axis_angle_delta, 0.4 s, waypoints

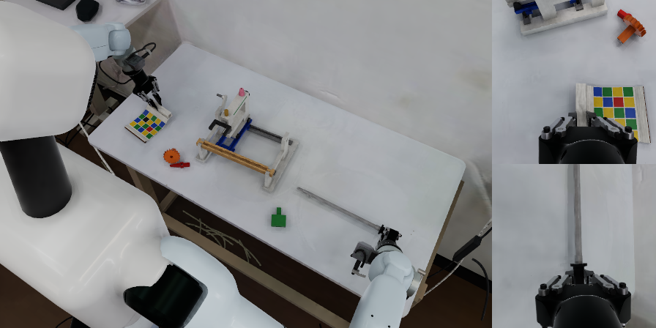R 535 -490 38, 70 13 -70, 70 1 71, 21. L 578 387 40, 5 -31 -95, -98 15 -10, 19. Camera -99 -422 1183, 46 30 -84, 52 -85 -2

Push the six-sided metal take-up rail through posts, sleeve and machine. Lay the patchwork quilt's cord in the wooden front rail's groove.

right position: 11.2 7.5 7.3; rotation: 0.15 -0.92 0.36 15.2; gripper: 0.0
left position: -8.8 0.5 12.2; rotation: -0.22 -0.97 -0.10 9.0; gripper: 0.0
